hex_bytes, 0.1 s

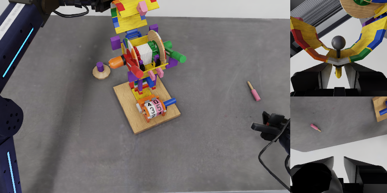R 311 467 225, 0 57 82, -97 -18 13, 20. L -41 339 496, 97 12 20, -21 85 48, 21. Camera 700, 2 86 51, 100 -2 0

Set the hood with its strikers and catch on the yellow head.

800800800800800800C1D8108088168028077F0FFF
